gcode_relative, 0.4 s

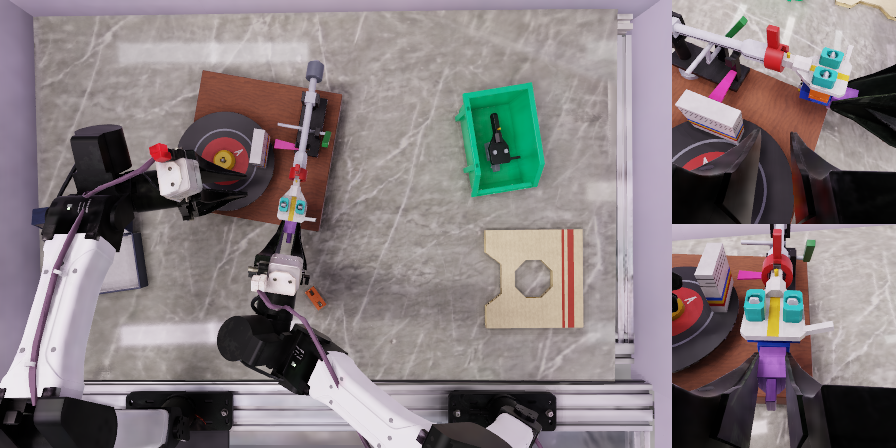R 353 81 129, 98 -15 -12, -15 -99 -1, 20. L 419 160 157, 15 -95 -26, -97 -19 14, 24. Camera 359 1 856, 0 1 -100, 0 -100 -1

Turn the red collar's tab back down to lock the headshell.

T1 G91 G1 X8.0 Y-1.6 Z-0.4 A0.0 B0.0 C0.0 S0.0
T2 G91 G1 X0.0 Y0.0 Z0.0 A0.0 B0.0 C0.0 S24.3
